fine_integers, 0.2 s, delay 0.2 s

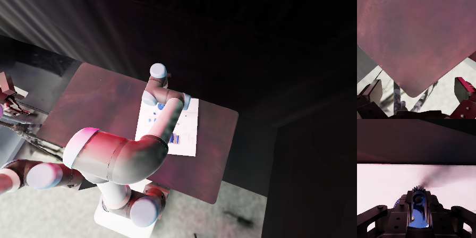R 605 -115 61, -1 0 -100, 21 -98 0, 14. L 271 440 298, 0 0 -100, -67 -75 0, 85. Camera 216 -334 976, 29 9 -95, 30 -96 0
60522,-11546,6071,31231,3385,-128,1369,27085,43991,29761,-29322,11195,6,8491

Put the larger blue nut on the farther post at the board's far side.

60473,-11639,5458,31223,3378,-160,0,27092,43996,29790,-29317,11194,11,8489
